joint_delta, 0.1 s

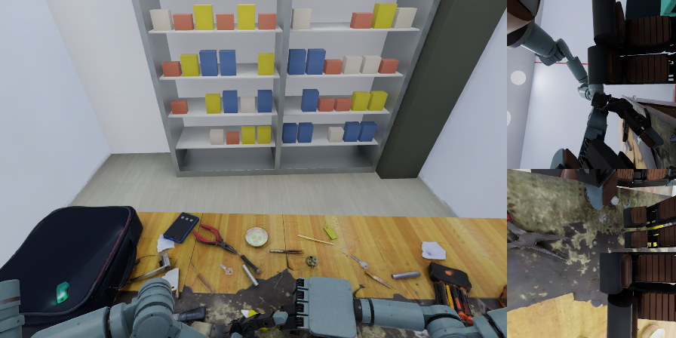R joints 151 -52 -33 104 63 33 155, 269 -112 22, 5 -3 -100, -55 -84 0, 29, tips -73 -77 105, -75 -112 112, -53 -126 111, -14 -81 61, 5 -92 52. L joints -124 -84 -18 83 -62 -54 35, 219 -79 90, 10 -78 61, -48 -58 -66, 145, tips -82 48 121, -117 208 89, -93 223 82, -12 82 62, 8 92 53. Torso joints 136. Base. Camera 56 2 664, 79 0 -61, 0 -100 0

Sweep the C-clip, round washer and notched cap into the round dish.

R500500500500500500500501t500499500i500501500m500501500r500500500l500500500 L500495500496502500500501t501499500i500500500m500500500r500500500l500500499 B500500500
